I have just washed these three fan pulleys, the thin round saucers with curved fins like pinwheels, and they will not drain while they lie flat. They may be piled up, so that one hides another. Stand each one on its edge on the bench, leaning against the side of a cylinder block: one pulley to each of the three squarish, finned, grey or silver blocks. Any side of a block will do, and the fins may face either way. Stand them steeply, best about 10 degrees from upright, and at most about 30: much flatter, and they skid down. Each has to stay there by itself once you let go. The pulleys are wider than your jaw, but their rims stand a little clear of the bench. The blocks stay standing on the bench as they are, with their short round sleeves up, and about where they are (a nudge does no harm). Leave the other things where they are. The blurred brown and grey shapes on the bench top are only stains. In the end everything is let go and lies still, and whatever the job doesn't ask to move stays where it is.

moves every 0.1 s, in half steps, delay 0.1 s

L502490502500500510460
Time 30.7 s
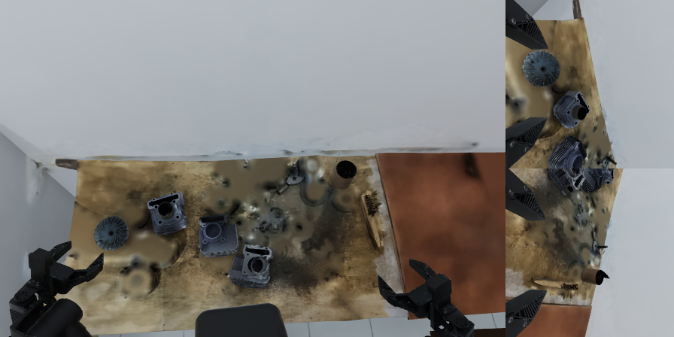C563 R596773310465556575590499543103e568753196 L375773325525559576595500468103e417767224

L506478501498500519460
L515472501497502533460e472486455
L519470502495502546466e463480440
L528500496491504559481
L533526500491504567489
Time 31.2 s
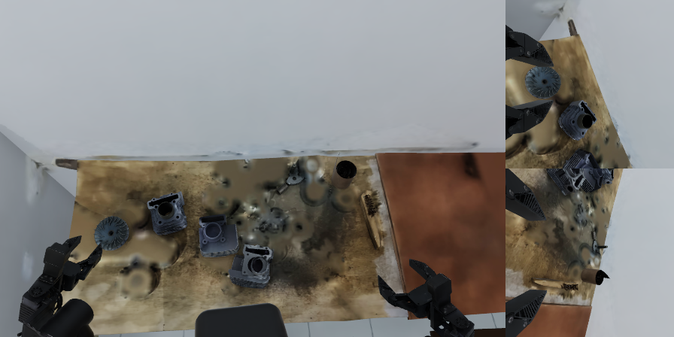C563 R596773310465556575590499543103e568753196 L375768326506565575591527469053e413765216

L543576500490506569500e506470407
L547612499488506570500e502464408
L547638492484506564500
L545642499486506562500
L528626509488504549500e500504508
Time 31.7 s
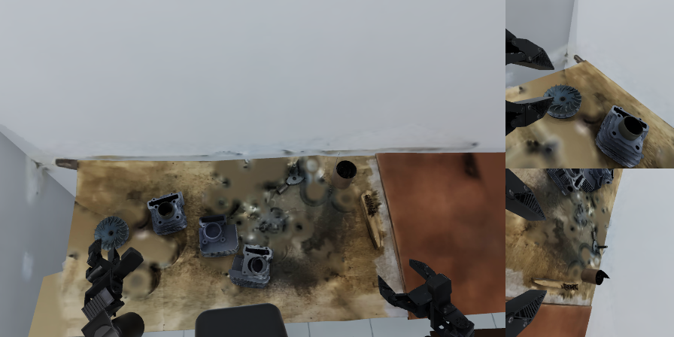C563 R596773310465556575590499543103e568753196 L380787327462559571555576467046e415760201

L518610519489504535500e488512531
L493570528495504527500
L490554531498502519500
L487534525498500511500
L494522520499502506500e481504526
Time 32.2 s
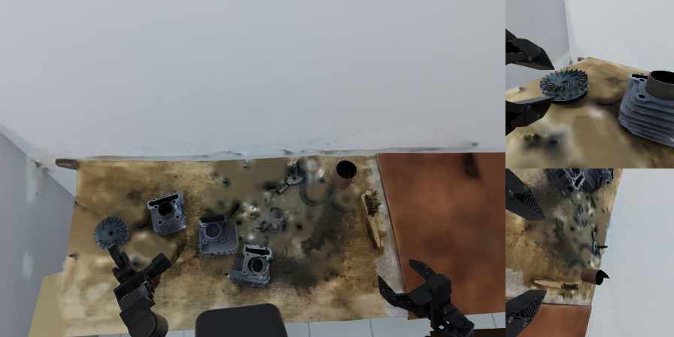C563 R596773310465556575590499543103e568753196 L381809331448551568532586461046e415762205

L496506511e480500514
L499500504
hold
hold
L497504507
L492506510
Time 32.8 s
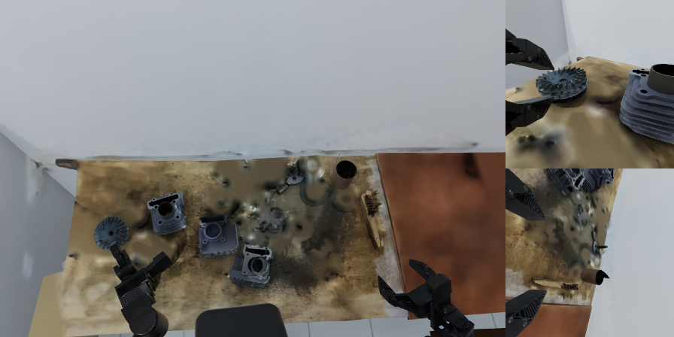C563 R596773310465556575590499543103e568753196 L380811333447550569530587460046e413763208

L487512517
L484512522
L486510519
L487506519e482500522
L489504516e480500520
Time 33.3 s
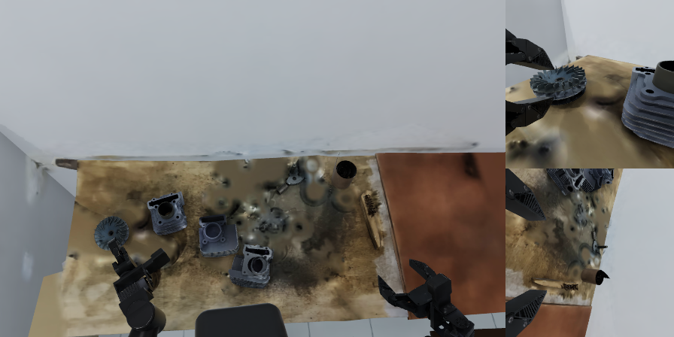C563 R596773310465556575590499543103e568753196 L377814337447550569530587460046e413763212

L489500516
L490502512
L490502512
L490502512
L492502512
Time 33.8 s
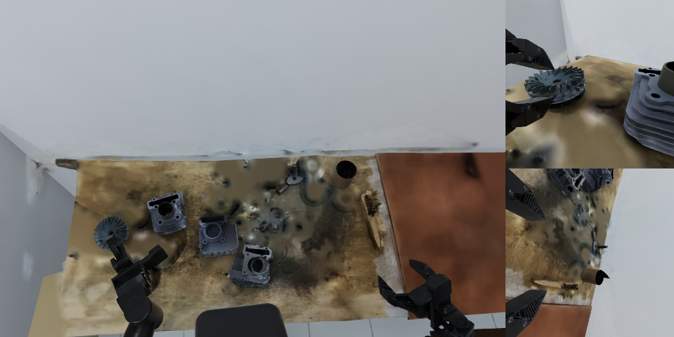C563 R596773310465556575590499543103e568753196 L375814340447550569530587460046e410763215

L495502507
hold
hold
hold
L500498500500498498460
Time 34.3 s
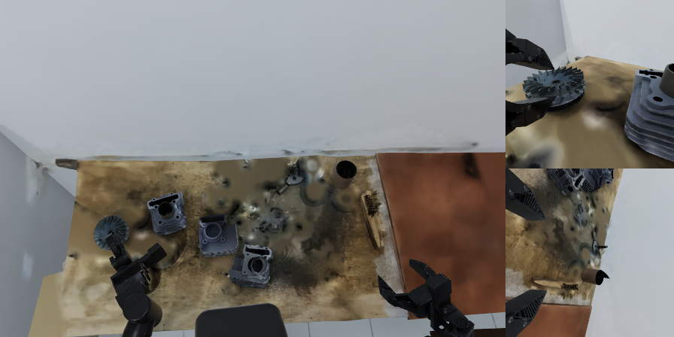C563 R596773310465556575590499543103e568753196 L374814341447550569530587461046e410764216

L500494500500498498460
L500486500500500500464
L500480502500500502484
L502482500500500500488
L502482500500500500489
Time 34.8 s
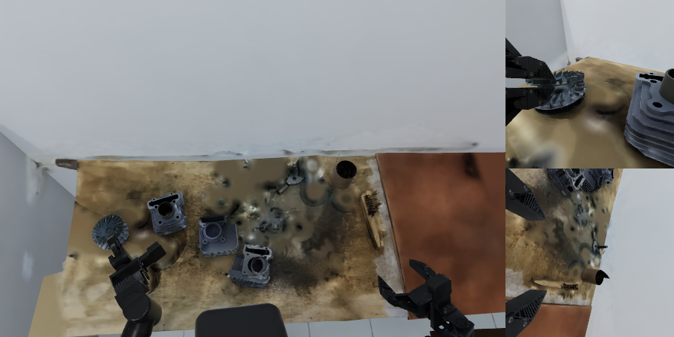C563 R596773310465556575590499543103e568753196 L374813341447550568530587460011e409764216

L500484500502500500489
L500490500
L500494500
L500494502
L500494502
L500494500
